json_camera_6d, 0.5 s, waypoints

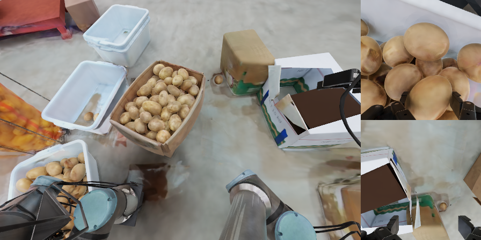R 425 -89 393, 6 -3 100, -99 -10 6, 88. L -506 458 629, 15 51 85, 63 61 -48, 66. Camera 933, -4 -44 -90
{"right": {"position": [0.425, -0.089, 0.393], "rotation": [-0.103, 0.994, 0.038, -0.993, -0.105, 0.056], "gripper": 0.088}, "left": {"position": [-0.506, 0.458, 0.629], "rotation": [0.760, -0.608, 0.231, 0.633, 0.611, -0.475], "gripper": 0.066}}

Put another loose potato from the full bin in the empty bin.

{"right": {"position": [0.438, -0.098, 0.397], "rotation": [-0.103, 0.994, 0.038, -0.993, -0.105, 0.056], "gripper": 0.088}, "left": {"position": [-0.505, 0.446, 0.604], "rotation": [0.760, -0.608, 0.231, 0.633, 0.611, -0.475], "gripper": 0.025}}
